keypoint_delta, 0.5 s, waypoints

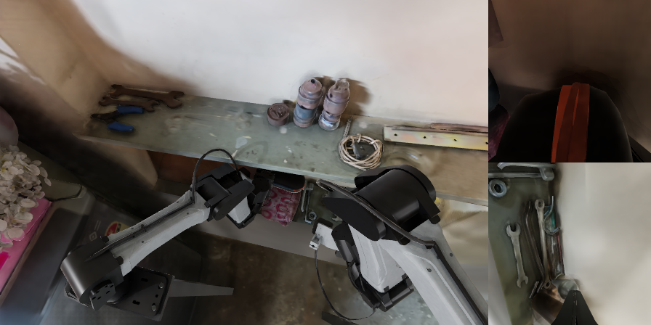R 202 746 173, 11 68 73, 20 -73 65, 0. L -9 899 411, 33 40 86, 17 -92 36, 57. Camera 1013, -10 89 45, 99 11 0

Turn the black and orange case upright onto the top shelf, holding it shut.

R500500500500500500500500499 L486472421486518500487496504
